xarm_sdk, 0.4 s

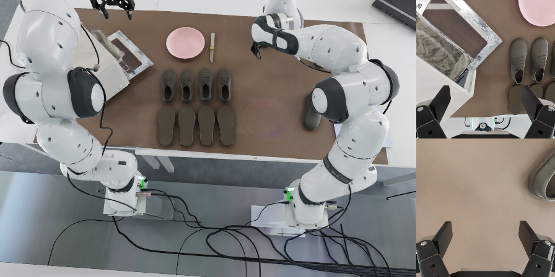R 639 -179 101, 9 5 -99, 73 -68 3, 81. L 555 409 332, -8 -3 -100, 0 -100 3, 88. Camera -180 20 1085, 33 2 -94, 6 -100 0
right.set_servo_cartesian([638.5, -179.4, 100.7, 178.3, -5.8, 47.4])
right.set_gripper_position(780)
left.set_servo_cartesian([555.3, 409.4, 331.7, 178.1, 4.3, -0.4])
left.set_gripper_position(848)

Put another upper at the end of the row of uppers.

right.set_servo_cartesian([701.7, -189.2, 88.5, 180.1, -7.0, 24.7])
right.set_gripper_position(786)
left.set_gripper_position(850)
